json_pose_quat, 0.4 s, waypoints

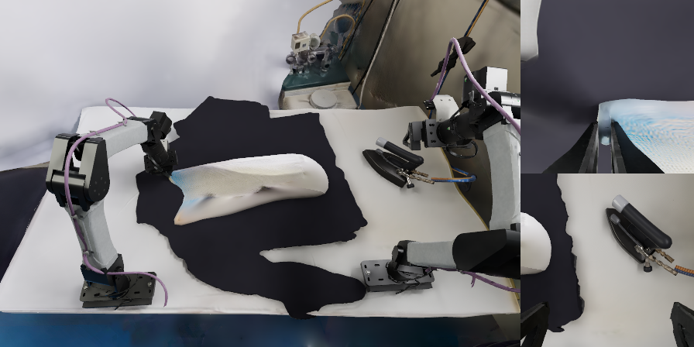R 269 -441 311, 44 0 -90, -1 -100 -1, 90. L 369 307 47, 0 -2 -100, 25 -97 2, 9. Camera -155 13 869, 53 -3 -85, -5 -100 1
{"right": {"position": [0.269, -0.441, 0.311], "rotation": [0.002, -0.974, 0.004, -0.228], "gripper": 0.090}, "left": {"position": [0.369, 0.307, 0.047], "rotation": [0.008, 0.992, 0.126, 0.001], "gripper": 0.009}}

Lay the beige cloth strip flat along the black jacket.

{"left": {"position": [0.370, 0.313, 0.036], "rotation": [0.001, 0.993, 0.114, -0.006], "gripper": 0.000}}
